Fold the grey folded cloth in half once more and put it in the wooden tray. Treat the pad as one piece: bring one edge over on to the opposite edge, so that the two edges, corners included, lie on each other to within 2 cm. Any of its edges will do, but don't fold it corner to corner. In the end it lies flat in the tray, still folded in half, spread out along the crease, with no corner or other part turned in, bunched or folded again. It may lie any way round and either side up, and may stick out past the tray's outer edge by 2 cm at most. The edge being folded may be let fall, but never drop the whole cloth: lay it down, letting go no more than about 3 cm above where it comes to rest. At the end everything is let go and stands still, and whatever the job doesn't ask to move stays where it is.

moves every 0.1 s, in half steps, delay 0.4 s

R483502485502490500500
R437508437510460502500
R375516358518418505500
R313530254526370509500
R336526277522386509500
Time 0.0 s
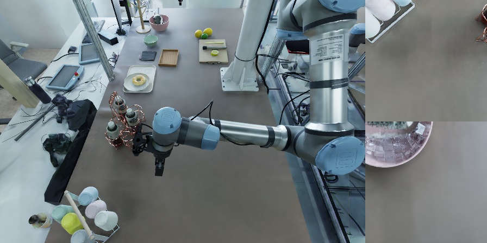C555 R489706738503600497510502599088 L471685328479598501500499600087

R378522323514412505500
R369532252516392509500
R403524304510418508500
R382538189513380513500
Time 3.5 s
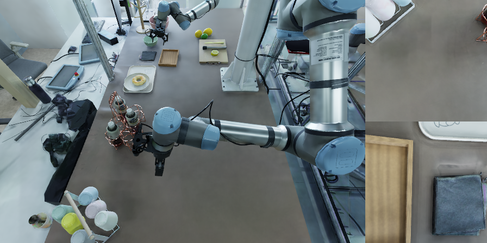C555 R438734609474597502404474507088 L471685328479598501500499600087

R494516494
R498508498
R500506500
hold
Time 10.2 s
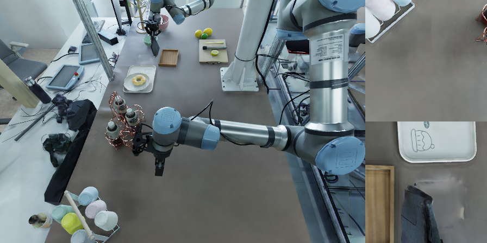C555 R432711603475597502404475509010 L471685328479598501500499600087

R557514481
R618522463
R684526448502502500490
R738520441
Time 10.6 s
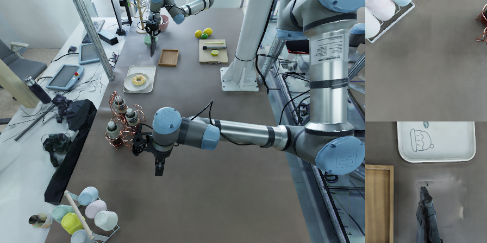C555 R432711604475597502404474509010 L471685328479598501500499600087

R700512455
R716498460
R717484470
R709474478
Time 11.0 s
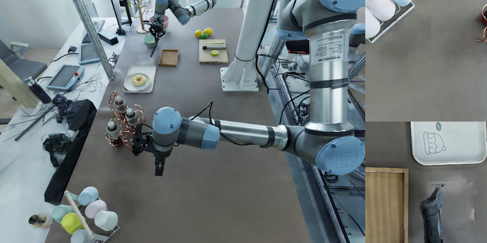C555 R447714599475597503404474509010 L471685328479598501500499600087

R676472486498500500490
R622478492
R574484495
R540492496
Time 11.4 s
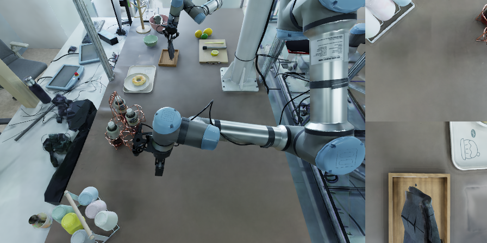C555 R469714595475597503404474509010 L471685328479598501500499600087

R520496497
R512498497
R506500498
R504500498
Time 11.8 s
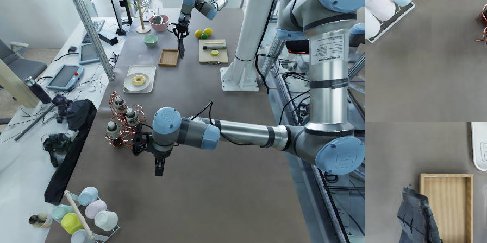C555 R486711594474597503404474510010 L471685328479598501500499600087

hold
hold
R496512500
R492524500
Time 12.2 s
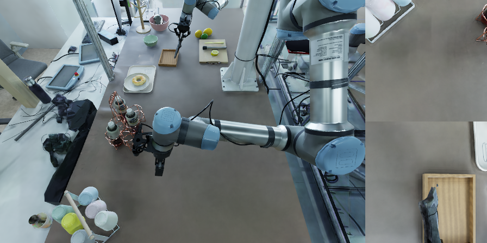C555 R488710594474597503404474510010 L471685328479598501500499600087

R490534502
R490536502
R482534503
R474532505
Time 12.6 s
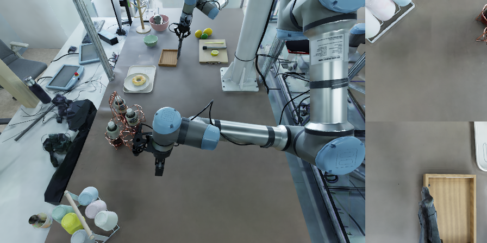C555 R488711593474597502404474510010 L471685328479598501500499600087

R466530506
R460528506
R456528506
R456528506
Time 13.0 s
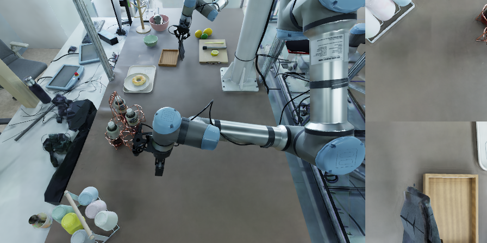C555 R487715594474597503404474510010 L471685328479598501500499600087

R464522504
R462518504
R460516504
R456514506
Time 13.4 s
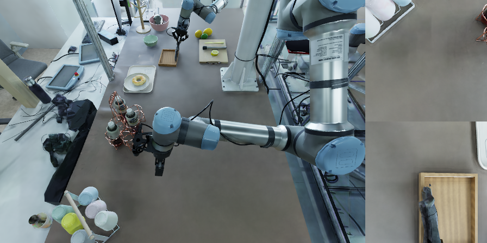C555 R482719594475597503404474510010 L471685328479598501500499600087

R452514506
R450514506
R448514506
R448514506
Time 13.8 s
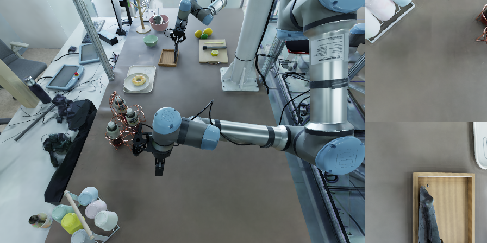C555 R478721594475597503404474510010 L471685328479598501500499600087

R456512506
R456512506
R456514506
R454516506
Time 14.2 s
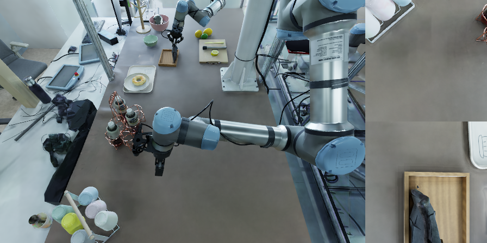C555 R473723595475597503404474510010 L471685328479598501500499600087

R452516506
R450516506
R450516506
R450518506
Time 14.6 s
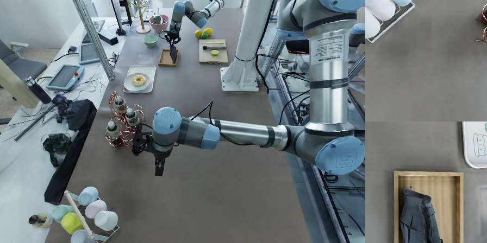C555 R468725596475597503404474510010 L471685328479598501500499600087

R458514506
R458514506
R456514506
R454516506
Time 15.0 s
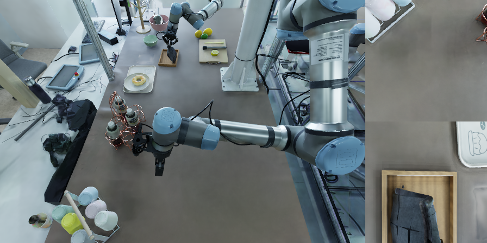C555 R463727596475597503404474510010 L471685328479598501500499600087

R452516506
R452518506
R450518506
R460514506
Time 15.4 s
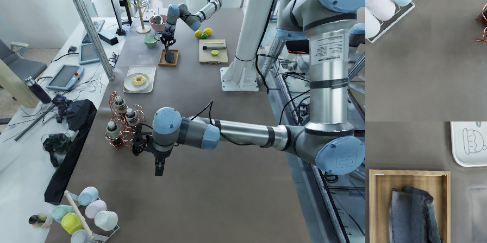C555 R458729597475597503404474510010 L471685328479598501500499600087

R460512506
R460514506
R460512506
R480512503
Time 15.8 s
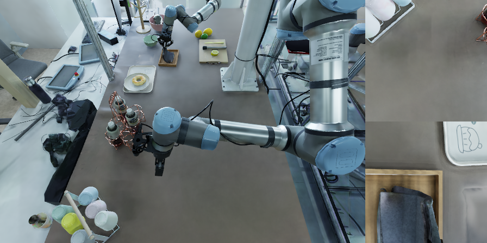C555 R453731597475597503404474510010 L471685328479598501500499600087

R500508502
R520506499
R534506498
R544508496
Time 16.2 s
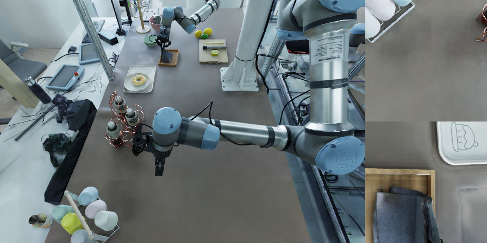C555 R449733598475597503404474510010 L471685328479598501500499600087

R546508496
R536506498
R536508498
R536512498
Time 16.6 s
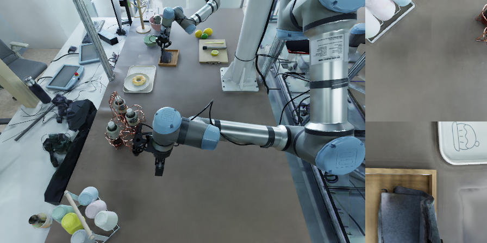C555 R451734597474597503404474510010 L471685328479598501500499600087

R536514496
R536516496
R536514496
R532514497
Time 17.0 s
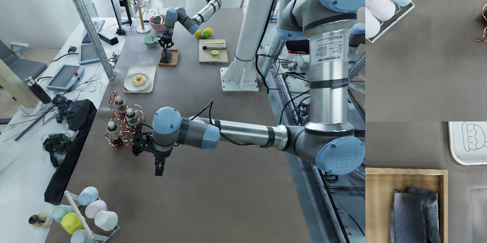C555 R456735597474597503404474510010 L471685328479598501500499600087

R530512497
R526512497
R522512499
R518514499
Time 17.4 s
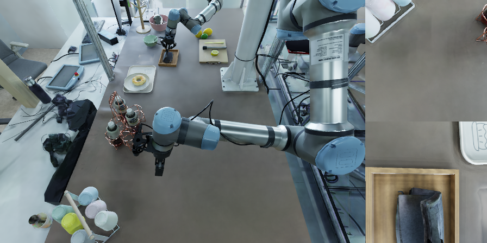C555 R460736597475597503404474510010 L471685328479598501500499600087

R514516499
R512516499
R510514500
R508514500
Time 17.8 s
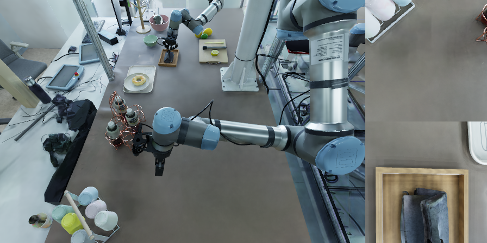C555 R464738596475597503404474510010 L471685328479598501500499600087

R506512502
R506512502
R506512502
R504510502
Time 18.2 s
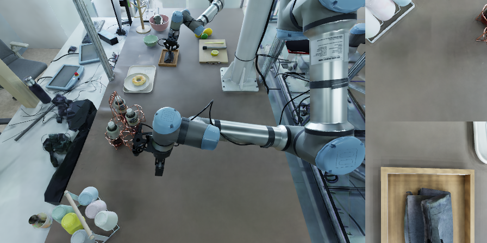C555 R465740596474597502404474510010 L471685328479598501500499600087

R504510502
R504510502
R504510502
R504510502
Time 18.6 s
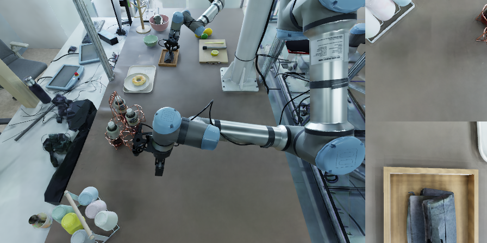C555 R466741596474597502404474510010 L471685328479598501500499600087

R504510502
R502508502
R502508502
R502508502
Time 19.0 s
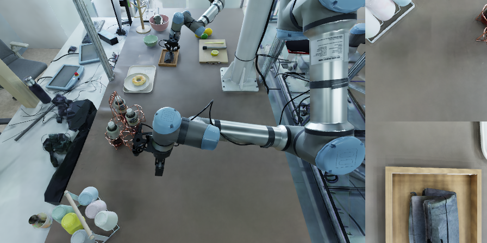C555 R467742596474597502404474510010 L471685328479598501500499600087

R502508502
R504510502
R502508502
R502506502
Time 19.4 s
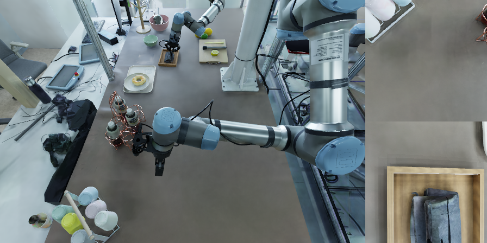C555 R467743596474597502404474510010 L471685328479598501500499600087

R500504502
hold
hold
hold
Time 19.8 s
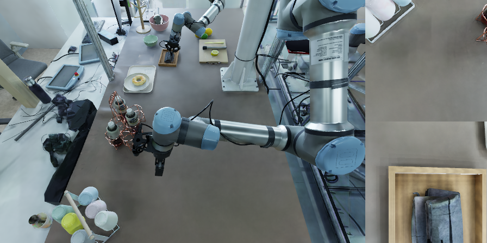C555 R468743596474597502404474510010 L471685328479598501500499600087

hold
R500502502500502500540
R500500502500502500540
R500500500500502500540
R500500500500502500540
R500500500500500500530
R500500500500500500514
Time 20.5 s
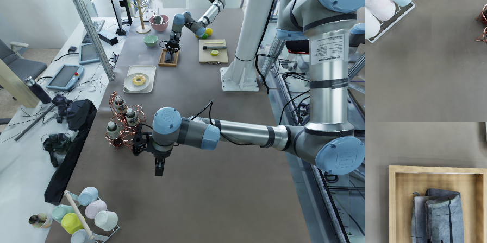C555 R468744596474597503404474510010 L471685328479598501500499600087

hold
hold
hold
hold
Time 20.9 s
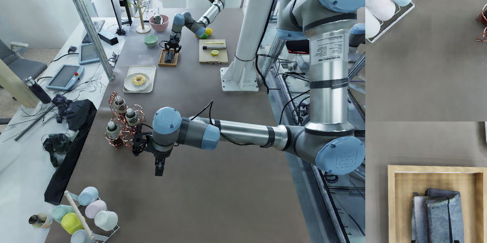C555 R468744596475597503404474511050 L471685328479598501500499600087

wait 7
R498470510
R497404532
R503338556
R507322564
R508356554
R508404536
R505446522
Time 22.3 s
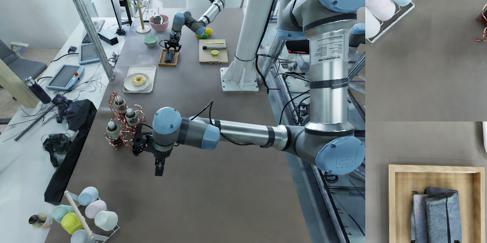C555 R467738598475597503404474510050 L471685328479598501500499600087

R503472512
R500486506
R500492504
R500496502
